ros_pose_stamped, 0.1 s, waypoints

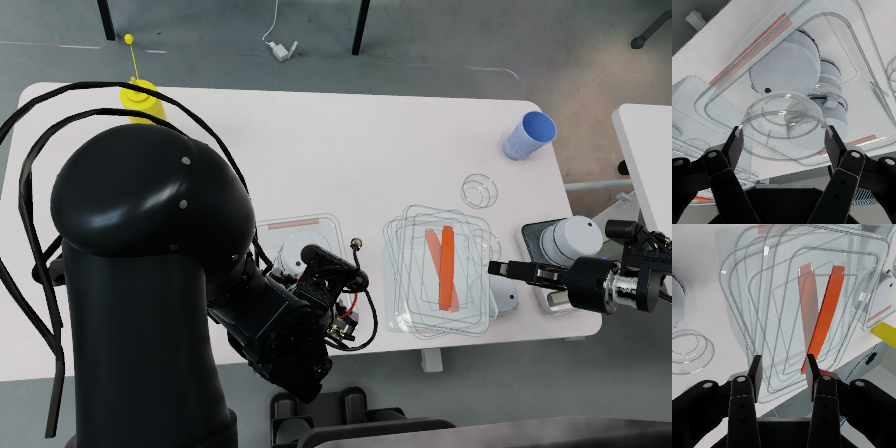R 296 -198 207, 37 50 -78, 1 84 55, 41. L 279 101 151, 36 -23 -90, 54 84 0, 79. Camera 138 200 851, 34 -18 -92, -7 -98 17
right_pose: {position: {x: 0.2957, y: -0.1981, z: 0.2072}, orientation: {x: 0.059, y: 0.941, z: 0.279, w: 0.180}}
right_gripper: {position: 0.0408}
left_pose: {position: {x: 0.2789, y: 0.1010, z: 0.1515}, orientation: {x: 0.273, y: 0.936, z: -0.062, w: 0.211}}
left_gripper: {position: 0.0789}

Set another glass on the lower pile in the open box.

right_pose: {position: {x: 0.2961, y: -0.1982, z: 0.2071}, orientation: {x: 0.060, y: 0.941, z: 0.279, w: 0.181}}
right_gripper: {position: 0.0402}
left_pose: {position: {x: 0.2764, y: 0.1029, z: 0.1121}, orientation: {x: 0.274, y: 0.937, z: -0.060, w: 0.207}}
left_gripper: {position: 0.0723}
